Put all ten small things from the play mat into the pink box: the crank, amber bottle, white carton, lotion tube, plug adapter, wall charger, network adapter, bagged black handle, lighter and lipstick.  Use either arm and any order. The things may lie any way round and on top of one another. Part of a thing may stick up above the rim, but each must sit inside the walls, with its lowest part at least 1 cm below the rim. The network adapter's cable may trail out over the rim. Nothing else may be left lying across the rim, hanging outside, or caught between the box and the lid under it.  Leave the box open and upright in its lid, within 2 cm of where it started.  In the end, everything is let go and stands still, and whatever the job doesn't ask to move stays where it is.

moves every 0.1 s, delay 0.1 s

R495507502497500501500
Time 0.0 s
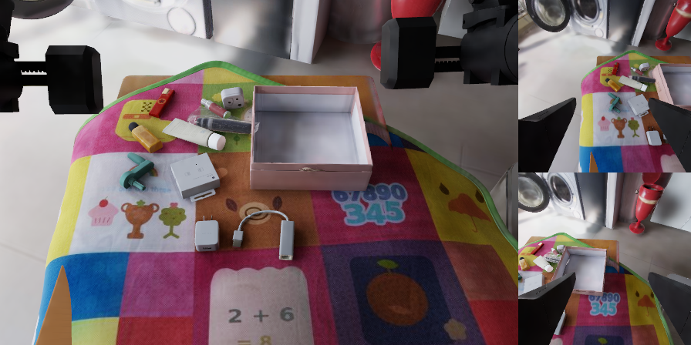C551 R549571349493562578600501508086 L440577344498567574600501502086

R481526505490500505500
R463551505481500508500
R448573501472501508500
R440585490467502505500
R439588477466504501500
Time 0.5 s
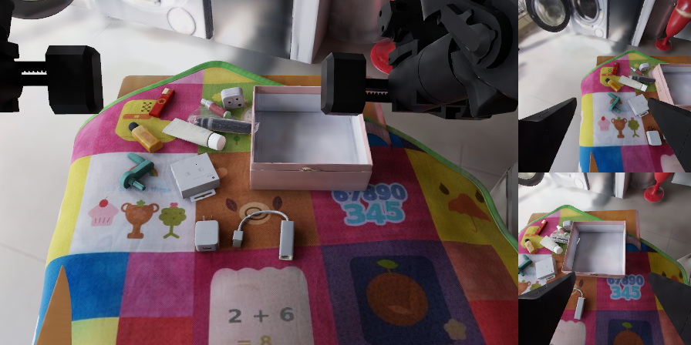C551 R530598349487585551599512505086 L440577344498567574600501502086

R445583466468505496500
R457572462473506492500
R470554465480505491500
R484532477488503494500
R495512490495501497500
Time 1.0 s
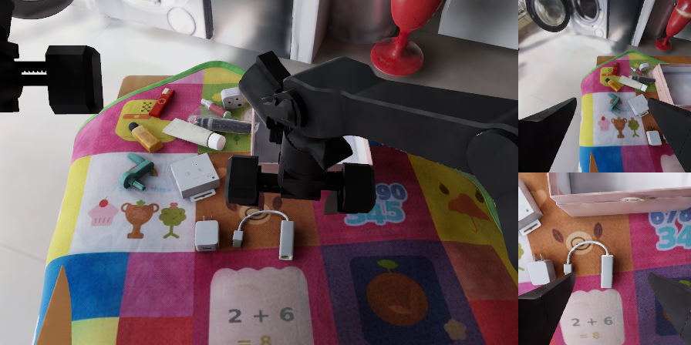C551 R510630332500599513600501493086 L440577344498567574600501502086

R499502498
hold
hold
hold
hold
R500506500500500500460
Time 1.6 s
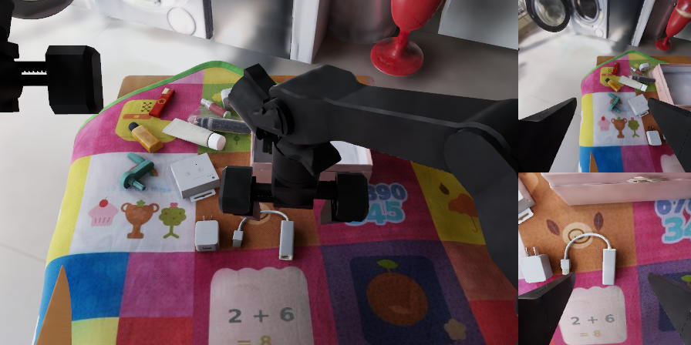C551 R510630332501599512600500493086 L440577344498567574600501502086

R499512499500500500460
R500516498500500500471
R500515498500500500493
R499515499501500501509
R500513499
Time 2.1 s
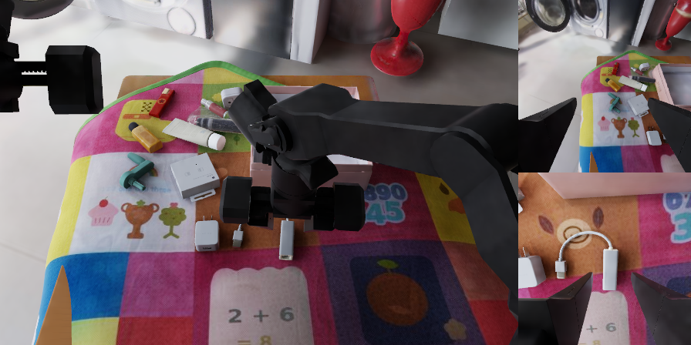C551 R510637331500599513600500494043 L440577344498567574600501502086

R500513499
R500514500
R500515500
R500512499
R501509499
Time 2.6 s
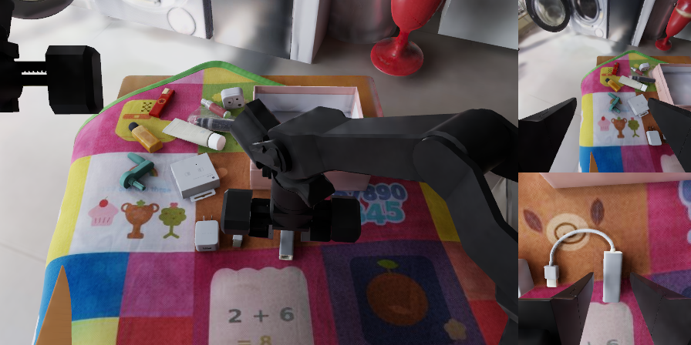C551 R510643331500599513600501493042 L440577344498567574600501502086

R500505499499500500460
R500502500500500500460
R500501500500500500472
R500501500500500500483
R500500500500500500483
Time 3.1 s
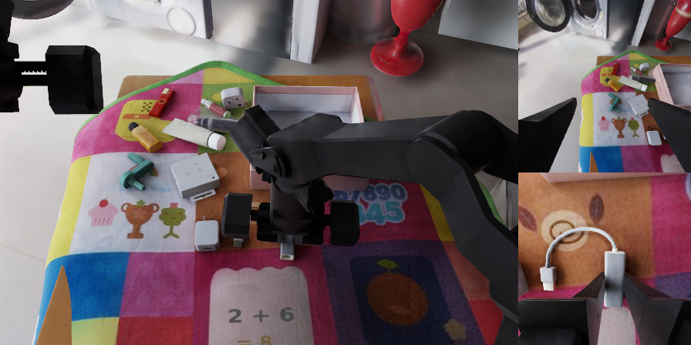C551 R510644331500599513600501493017 L440577344498567574600501502086

R500500500500500500483
R500494500
R500488500
R500485500
R500484500
R500484500
R500485500
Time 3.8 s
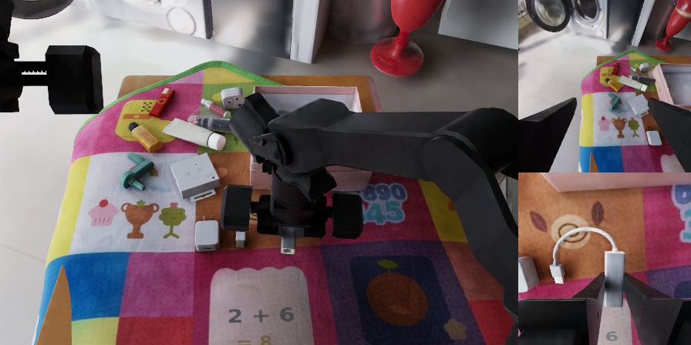C551 R510638331500599513600501493017 L440577344498567574600501502086

R500485500
R500490500
R500489500
R500487500
R500485500
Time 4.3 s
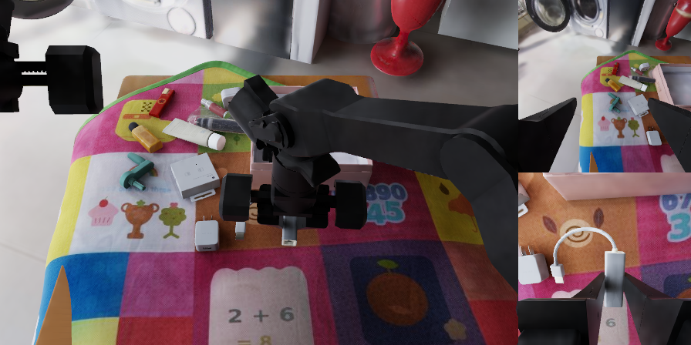C551 R510632331500599513600501493017 L440577344498567574600501502086

R500484501
R500484500
R499485500
R500485500
R500489500
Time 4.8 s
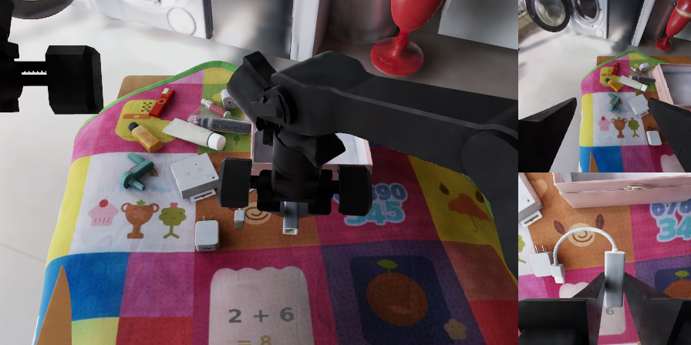C551 R510624331500599513600501493017 L440577344498567574600501502086

R500493500
R500496500
R500498500
hold
hold
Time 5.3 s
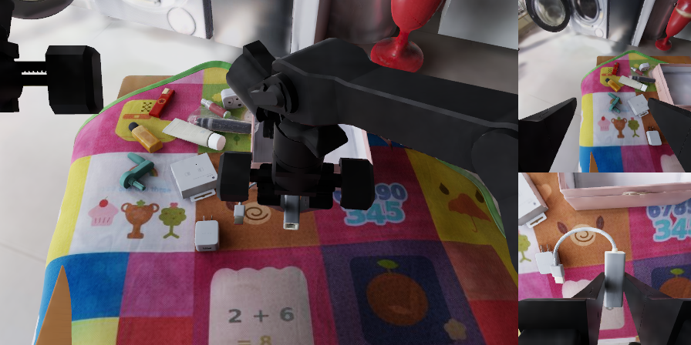C551 R510622331500599513600501493017 L440577344498567574600501502086

hold
R501499503
R503497510500500498490
R506493519501500495490
R510491527501499493490
R514490534501499492490
R518489538501499491490
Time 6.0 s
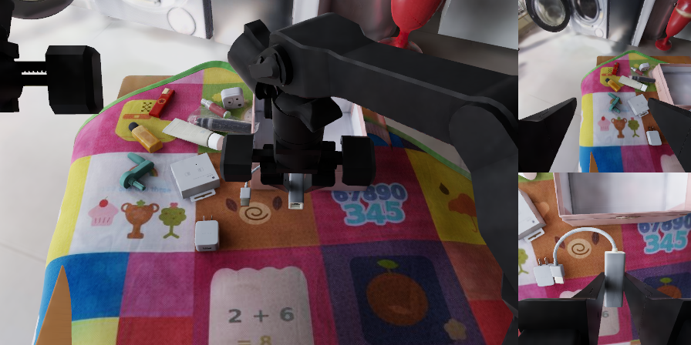C551 R513619341508599514600493494017 L440577344498567574600501502086

R522489540501498490490
R526490540500498490490
R530491538499498489490
R530492534499499489490
R530494530499499490490
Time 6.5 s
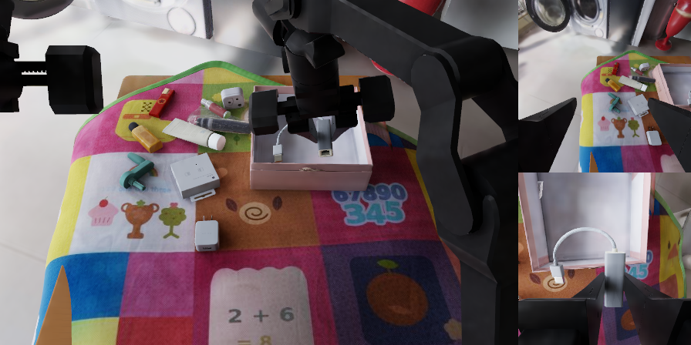C551 R526614361525596514597475497017 L440577344498567574600501502086

R529495525498499492490
R525497520498499493490
R519498513499499494490
R511499507499499496490
R505500503
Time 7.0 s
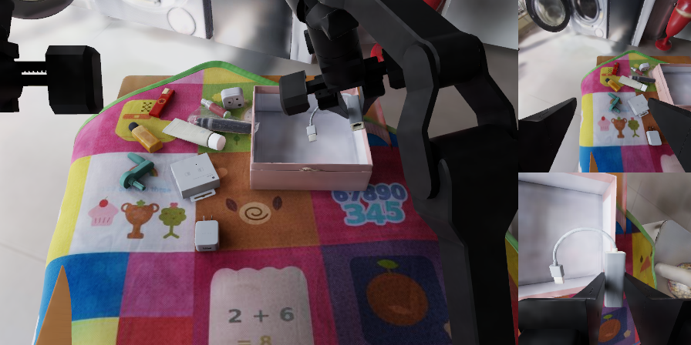C551 R537613370535593513594465498017 L440577344498567574600501502086

hold
hold
hold
hold
R499506501
R500512501
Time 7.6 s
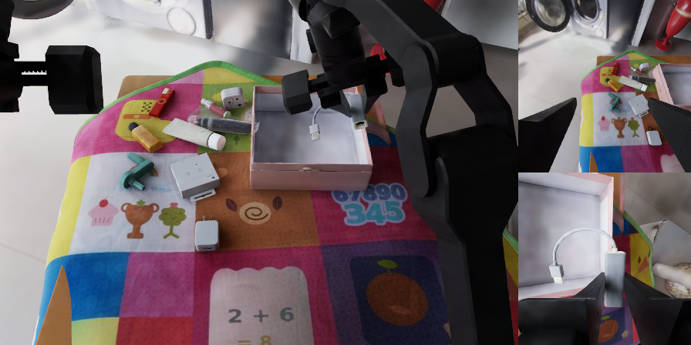C551 R537614370535593512594465499017 L440577344498567574600501502086

R500515501
R500514501
R500514501
R500514500
R500514500
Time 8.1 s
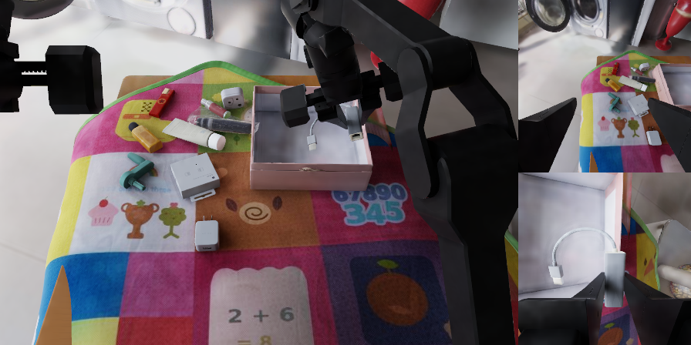C551 R537621370535593512593465499017 L440577344498567574600501502086

R501512501
R500511501
R500513501
R499515500
R500515501
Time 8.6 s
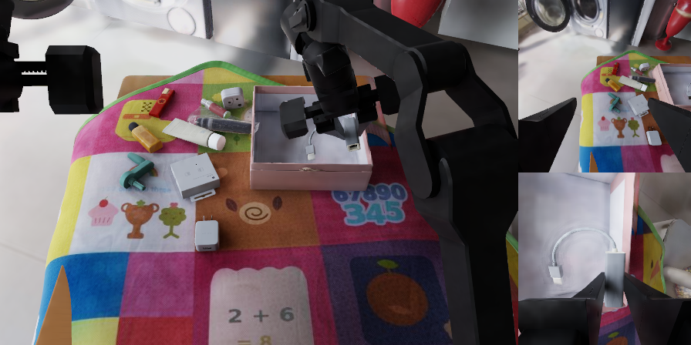C551 R537628371535593513594465499017 L440577344498567574600501502086

R500515500
R500515501
R500516501
R500512501
R500511500
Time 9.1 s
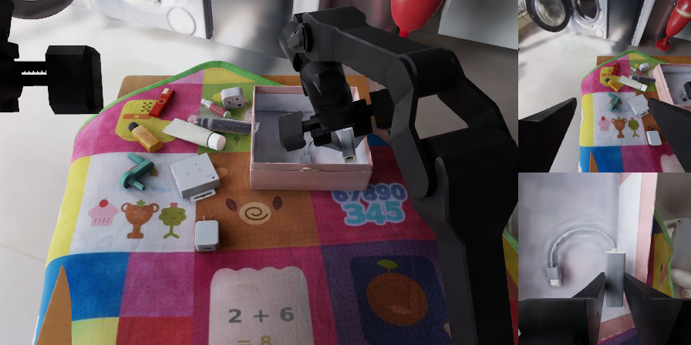C551 R537635371535593512594465499017 L440577344498567574600501502086

R501513500
R500515500
R500512500
R500509500
R500505500500500500515
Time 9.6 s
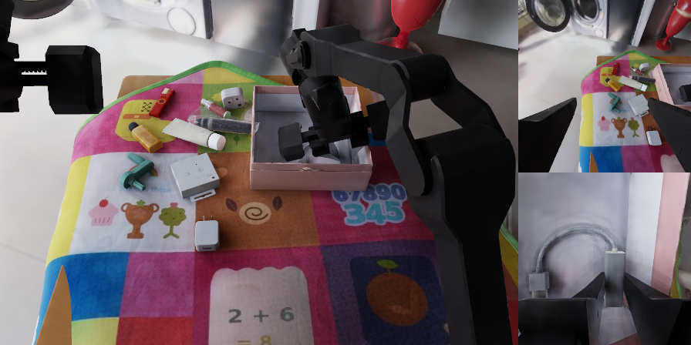C551 R537641371535593513594465499017 L440577344498567574600501502086

R500501500500500500515
R500500500500500500514
hold
hold
hold
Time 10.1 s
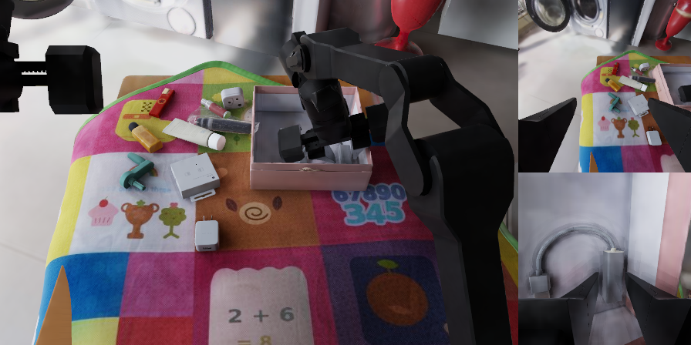C551 R537641371535593513594465499030 L440577344498567574600501502086

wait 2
R500494500
R500488499
R500484500
R500483500
R500488500
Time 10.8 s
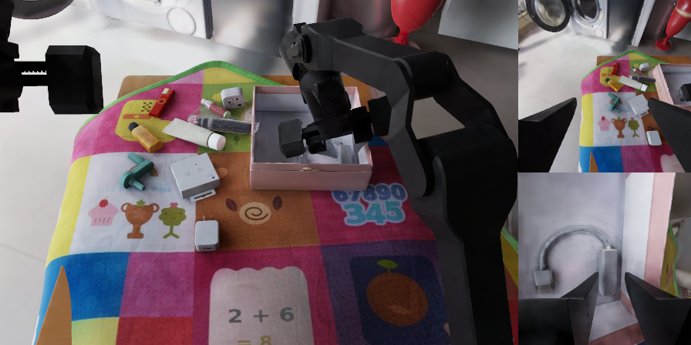C551 R537636371535593512594465499030 L440577344498567574600501502086

R500488500
R500486500
R500484500
R500484500
R500487500
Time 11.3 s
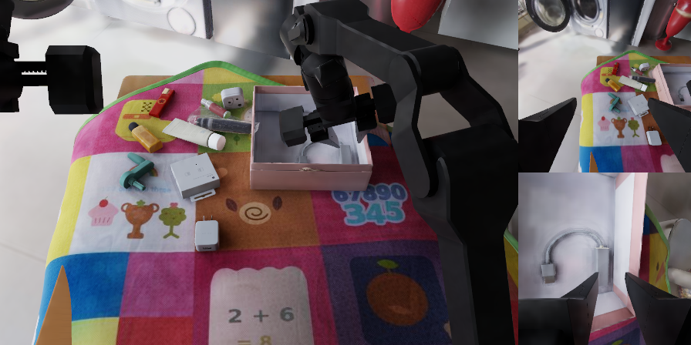C551 R537630371535593512594465499030 L440577344498567574600501502086

R500488500500500500526
R500486500500500500526
R500485500500500500514
R500485500
R500489500
